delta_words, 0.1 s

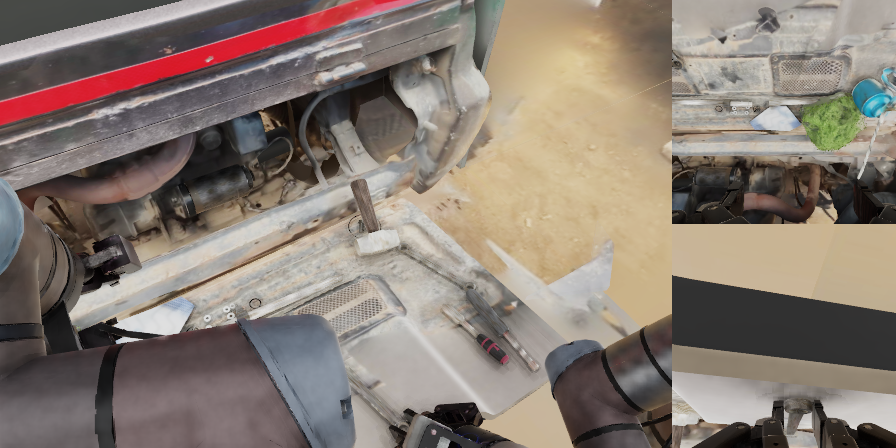R 94 734 271, -48 68 55, -75 1 -67, 25. L -263 438 288, -27 85 45, -87 0 -50, 88. Camera 880, 0 76 65, 100 0 0

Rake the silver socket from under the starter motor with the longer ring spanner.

R up 28 near 1 tipaway 0 open 40
